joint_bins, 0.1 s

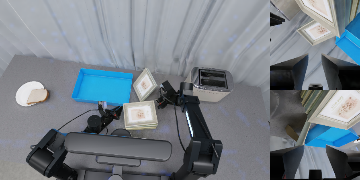R joints -3 105 75 -33 -38 -32, 428 -168 194, 37 59 -72, -67 71 24, 44. L joints -25 99 23 63 12 -44, 358 47 179, 77 -58 -25, 26 65 -72, 25. Camera 71 -45 1000, 44 2 -90, 7 -100 2

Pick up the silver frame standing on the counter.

127 141 149 124 127 145 160 127 134 131 137 128 147 56
